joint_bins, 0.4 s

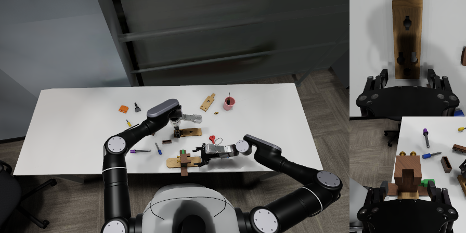R joints 74 69 -105 -112 52 -4 37, 304 -71 127, -1 87 -50, 100 1 0, 62. L joints -88 9 109 -63 -35 49 -57, 487 15 60, 1 -8 -100, -100 -3 0, 62. Camera 59 29 1159, 43 0 -90, -5 -100 -2

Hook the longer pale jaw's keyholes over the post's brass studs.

128 128 128 128 128 128 128 244 129 124 129 133 128 129 127 244
